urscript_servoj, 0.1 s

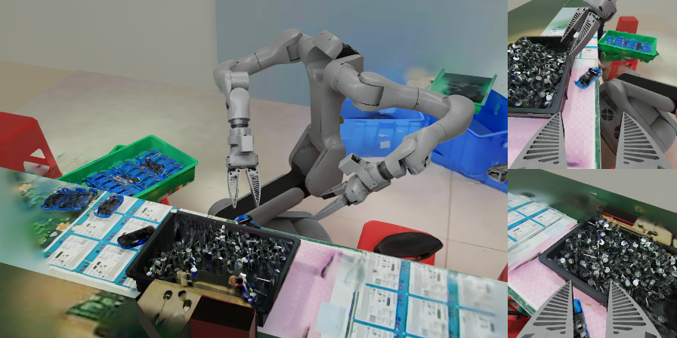R joints -12 -2 -67 -95 69 -69 -2, 428 336 173, 16 67 -73, 99 -13 10, 62. L joints 165 23 -85 -136 -41 25 -71, 205 421 163, 56 -43 -71, -61 -79 -1, 100. Camera 837 1549 1178, -28 -78 -56, -94 34 0
servoj([-0.2138, -0.0424, -1.1726, -1.6611, 1.1970, -1.2114, -0.0371]) # right
rq_move(123) # right
servoj([2.8725, 0.3942, -1.4850, -2.3690, -0.7078, 0.4334, -1.2463]) # left
rq_move(42) # left

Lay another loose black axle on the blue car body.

servoj([-0.3833, 0.1611, -1.0673, -1.5364, 1.2721, -1.2417, -0.3971]) # right
rq_move(90) # right
rq_move(40) # left
